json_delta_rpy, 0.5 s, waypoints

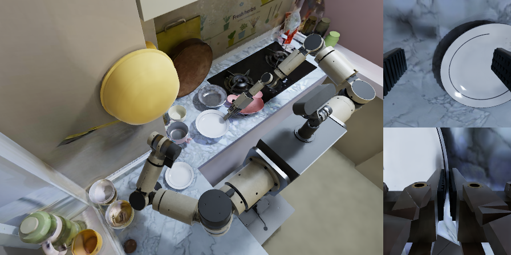R 385 -32 51, 15 63 -76, -13 -75 -65, 4. L 325 450 77, -1 1 -100, 1 -100 -1, 75. Camera -67 571 1070, 43 -33 -84, -61 -79 0

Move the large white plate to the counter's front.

{"right": {"position": {"x": -26.8, "y": -14.0, "z": -2.2}, "rotation": {"roll": 0.1, "pitch": 0.1, "yaw": -0.3}, "grip": 0.00}}
